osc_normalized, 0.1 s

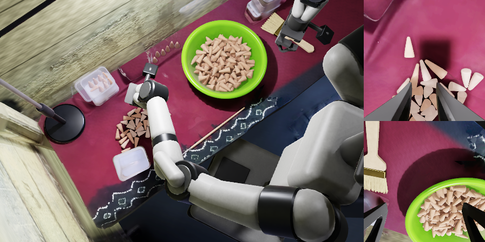R 166 -391 199, -1 -1 -100, 1 100 -1, 89. L 511 -32 74, 11 -17 -98, -98 -18 -8, 29. Camera 241 249 1168, 11 -24 -96, -90 -44 1

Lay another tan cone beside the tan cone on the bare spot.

[0.000, 0.000, 0.000, 0.000, 0.000, 0.000, -0.98, -0.064, 0.061, 0.005, 0.026, 0.004, -0.058, 0.34]
